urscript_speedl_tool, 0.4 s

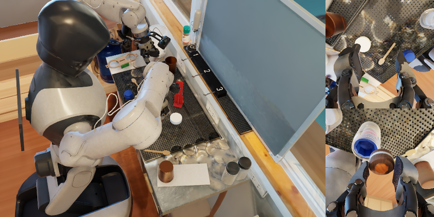R -15 931 698, 0 100 1, 76 0 -66, 42. L -57 877 1008, 29 95 -14, -42 -1 -91, 55. Camera 1082, 0 78 62, 100 0 0

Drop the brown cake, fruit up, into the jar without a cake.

speedl(in_tool([0.056, -0.135, 0.006, 0.01, 0.00, -0.02]), a=5) # right
rq_move(255) # right
speedl(in_tool([-0.043, -0.098, -0.034, 0.02, 0.12, 0.00]), a=5) # left
rq_move(138) # left
